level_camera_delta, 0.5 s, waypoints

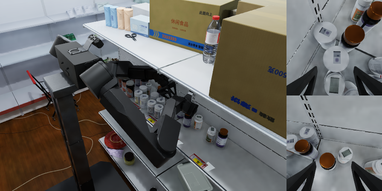R 256 720 929, 52 64 56, 72 1 -69, 65. L 185 768 1109, 54 78 -31, -48 -2 -88, 66. Camera 870, 0 56 83, 100 0 0

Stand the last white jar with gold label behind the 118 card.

R502502496499501500501 L519522487500501500499
